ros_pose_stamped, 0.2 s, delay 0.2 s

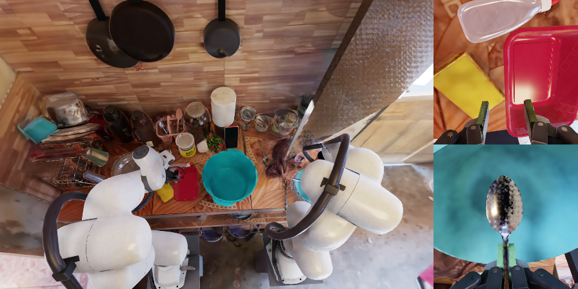R 288 -444 91, 9 42 -90, -98 19 -1, 8. L 331 272 109, 1 -14 -99, 4 -99 14, 48. Camera -91 28 1210, 49 0 -87, -5 -100 -2
right_pose: {position: {x: 0.2882, y: -0.4435, z: 0.0907}, orientation: {x: -0.621, y: 0.752, z: 0.134, w: 0.173}}
right_gripper: {position: 0.0077}
left_pose: {position: {x: 0.3309, y: 0.2719, z: 0.1086}, orientation: {x: 0.997, y: 0.019, z: 0.001, w: 0.072}}
left_gripper: {position: 0.0480}

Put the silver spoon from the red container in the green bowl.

right_pose: {position: {x: 0.2865, y: -0.4382, z: 0.0652}, orientation: {x: -0.631, y: 0.744, z: 0.136, w: 0.170}}
right_gripper: {position: 0.0000}
left_pose: {position: {x: 0.3312, y: 0.2719, z: 0.1086}, orientation: {x: 0.997, y: 0.019, z: 0.001, w: 0.073}}
left_gripper: {position: 0.0481}
